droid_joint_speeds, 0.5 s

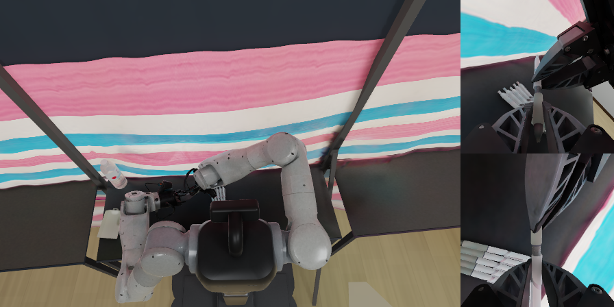R joints -163 93 146 -97 51 39 23, 351 136 117, 22 20 -96, 75 59 30, 10. L joints 109 -59 -106 -99 -24 40 -74, 318 186 111, 33 -88 -34, -64 -47 61, 10. Camera -189 2 1287, 52 1 -85, -1 -100 -2

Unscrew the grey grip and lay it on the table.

[0.00, 0.00, 0.00, 0.00, 0.00, 0.00, 0.00, 1.00, 0.29, 0.22, -0.17, 0.07, -0.22, -0.22, -0.09, 1.00]
